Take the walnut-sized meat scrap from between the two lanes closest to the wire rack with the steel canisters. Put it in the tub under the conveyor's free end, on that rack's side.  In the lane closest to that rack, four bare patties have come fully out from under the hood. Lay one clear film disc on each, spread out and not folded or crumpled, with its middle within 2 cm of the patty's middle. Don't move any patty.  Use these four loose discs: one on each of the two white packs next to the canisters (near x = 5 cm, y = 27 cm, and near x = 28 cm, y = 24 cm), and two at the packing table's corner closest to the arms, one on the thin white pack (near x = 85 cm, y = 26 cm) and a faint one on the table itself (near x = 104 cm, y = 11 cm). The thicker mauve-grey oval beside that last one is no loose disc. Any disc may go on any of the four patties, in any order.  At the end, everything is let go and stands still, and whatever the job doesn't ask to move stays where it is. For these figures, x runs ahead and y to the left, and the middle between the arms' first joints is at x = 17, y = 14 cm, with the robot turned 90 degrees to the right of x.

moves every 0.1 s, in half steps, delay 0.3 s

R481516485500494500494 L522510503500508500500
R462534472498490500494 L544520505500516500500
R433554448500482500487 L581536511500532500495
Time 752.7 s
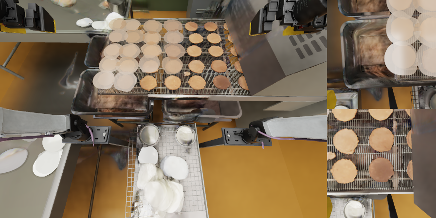C569 R583563341500588547600501498094 L403563346503589545600499496095

R418564433502478502490 L610544511502540500495
R409574420502478502484 L632550510502548500493
R409578420502480500488 L640556509502552500495
R407582422502482500483 L642558511502552498494
R406584426504484500488 L643564513500554500500
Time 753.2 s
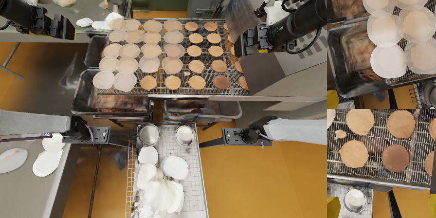C569 R568577329492591542598501518073 L421572350513590542596499472088

R408584426504486500485 L645572513496556502493
R412586426504486500490 L647576513496558502495
R414590429502488500488 L648574511496560500494
R416594429502488498492 L650572509496562500500
R420596429502490498492 L652570509498564500493
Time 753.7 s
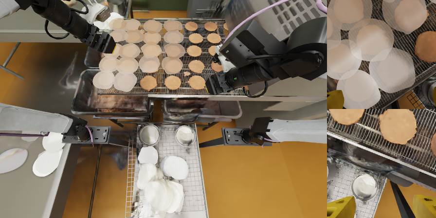C569 R547595312483591537592501539049 L448583353526589536581500441079

R424598429502490498495 L657558514500566496495
R428600431502492498495 L663544520504566492493
R432600432502492498500 L665538522507566490495
R436600432504492498500 L667542520505568490494
R438600430504492498500 L665544520505568490500
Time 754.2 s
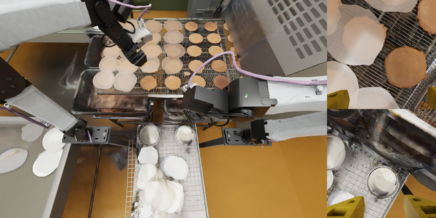C569 R526619293478592532583501555034 L481604357535592517547498412068

R438602430504492498500 L657544516503566490494
R438602432504494498500 L650542511503564490500
R428596431504492500500 L624530510503554490500
R414588431504492506500 L602520506505544488500
R406584428503490508500 L564502502505530488500
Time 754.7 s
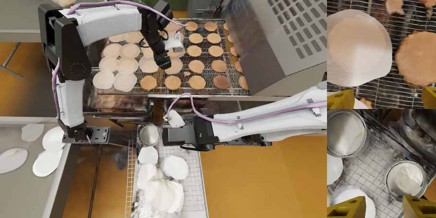C569 R514641278477593528577499564033 L509616361539592502513497401060

R410588426504490506500 L538490500505518488500
R412590426504490506500 L520484497503510490500
R412590426502490508500 L516484497501508490500
R422574437502492508500 L514486497498506492500
R433558448502494508500 L516486497498504492500
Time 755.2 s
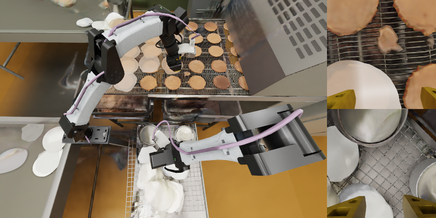C569 R501663262477594525570498571033 L522622363539592495492498400059

R452528467502498508500 L512492497498504494500
R465508482502500508500 L506502496
R474498492502502508500 L502506496
R476496497502502506500 L500506498
R480498497502502506500
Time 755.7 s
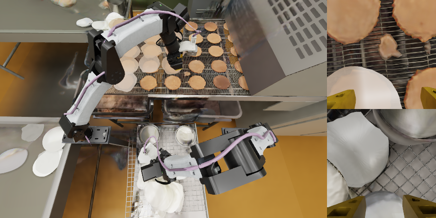C569 R491678251476594524565498576033 L524619363543590494489499401059

R480498497502502506500
R488498499
R492500500
R494498500
R496498500
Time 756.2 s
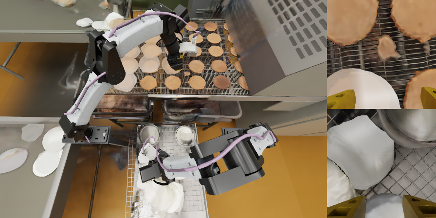C569 R489678251474594523565499576033 L525620363543590493489498401059

hold
hold
hold
R493524512 L516516495500500498500
R486548525500504500500 L531530492
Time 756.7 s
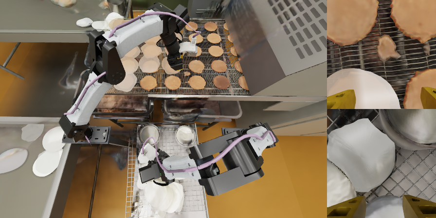C569 R488678251473593525566499576033 L525620363543590493489498401059

R485582545 L547554487498498496500
R486602561502506494500 L553576483
R488600561502504494500 L539576488496496498500
R489588547 L522570493496496500500
R492562526 L506550496496494502500
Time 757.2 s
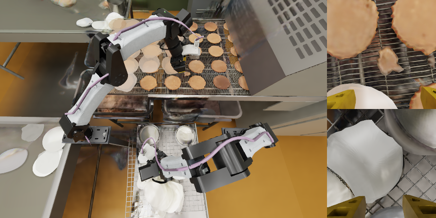C569 R485689253472593525567501574033 L531626361546589494487500401059

R493542514 L500544498494494504500
R495522512 L496538498494496504500
R497508512 L496528498496496504500
R499502512 L496518498
R499502514 L496516498
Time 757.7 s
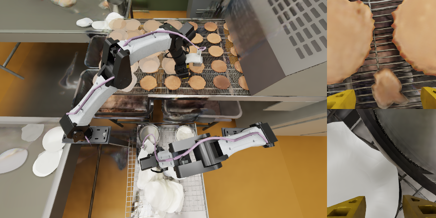C569 R484702258473593526568499573033 L535634361547588494487500401059

R499502512 L496514498
R499502512 L496512498
R501502510 L498510498
R502502506 L496508498
L496508498
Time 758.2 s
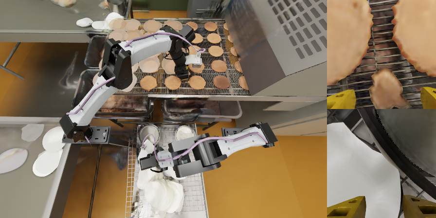C569 R483703258473593526568499574033 L535636360546588494488500401059

L494508498
R502502498 L494508498
L496508498
L494508498
L496508498
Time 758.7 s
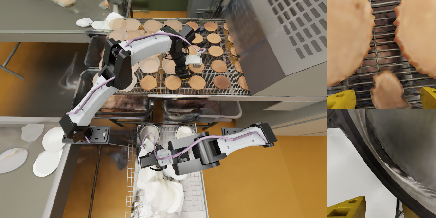C569 R483703260473593526567499574033 L535636361547588494489500401059

L496508498
L496508498
R502500500500502500468 L496506498498500502460
R502500500500502500468 L496506498498500502460
R502500500500502500490 L498506498498500502463
R502500500500502500493 L498506498498500502470
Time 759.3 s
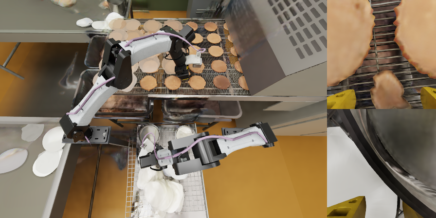C569 R483703259473593525567499574010 L535636361547588495489500401039

R502500500500502500493 L498504498500500500470
R502500500500502500493 L498504498500500500470
R502486500 L492492498
R502470500 L488476499
R502456500 L484460501
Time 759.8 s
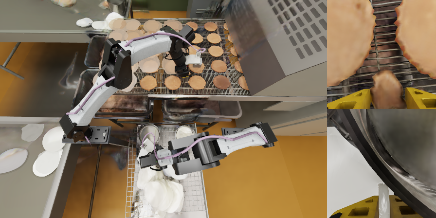C569 R483703259473593525567499574008 L535636361547588495489500401031

R498442500 L482446503
R482438495 L492448507
R472442494497500510493 L501448512506502492490
R476454495498500508493 L505448516508502493490
R486464497 L505448516509502491490
